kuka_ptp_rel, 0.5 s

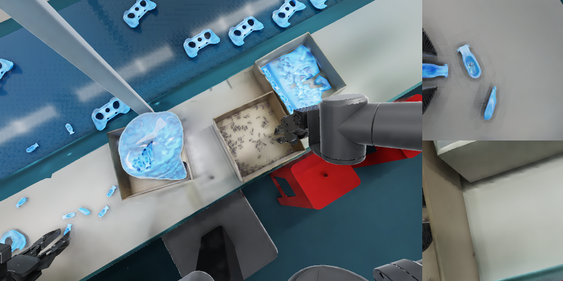R joints 150 -78 -101 -126 160 -32 -26, 172 -474 25, 0 0 -100, -96 29 0, 16. L joints 62 64 29 -130 38 42 -17, 250 363 28, 33 -27 -91, -63 -77 0, 35. Camera 188 -196 701, 15 -7 -99, -49 -87 -1

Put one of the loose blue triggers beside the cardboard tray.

R: PTP_REL {A1 0.12, A2 -0.97, A3 0.12, A4 0.29, A5 0.06, A6 -0.60, A7 0.39}
R: GRIP(15.1)
L: PTP_REL {A1 -0.58, A2 0.35, A3 -1.25, A4 0.79, A5 -0.05, A6 -0.77, A7 0.40}
L: GRIP(34.2)
